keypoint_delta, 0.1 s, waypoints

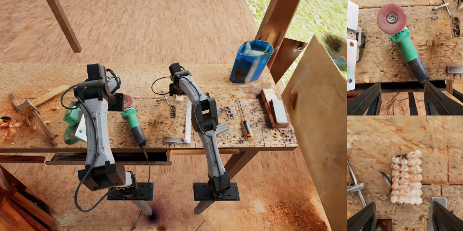R 36 845 726, 1 92 40, 100 -2 3, 65. L -237 618 462, 0 89 45, 100 1 -1, 51. Camera 918, 0 83 56, 100 -1 0

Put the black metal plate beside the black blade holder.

R472483413503492515489496513 L501499500503501500494500500
